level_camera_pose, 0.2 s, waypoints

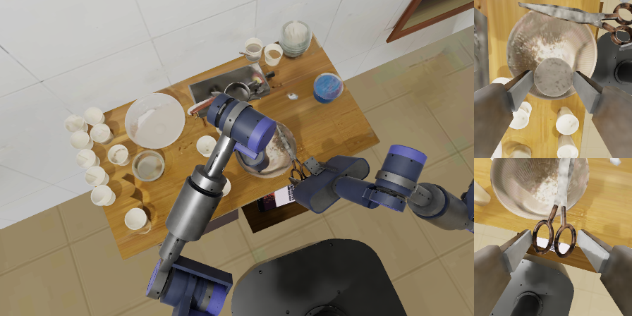R 161 835 204, -29 88 37, 80 0 61, 60. L 37 809 267, 23 97 11, 43 0 -90, 52. Camera 922, -1 96 28, 100 1 0
R540709301471588537580500561060 L509702317523597511543500410052

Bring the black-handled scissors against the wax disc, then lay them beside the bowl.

R539709300469588537577500564042 L515701319523597511542500409036
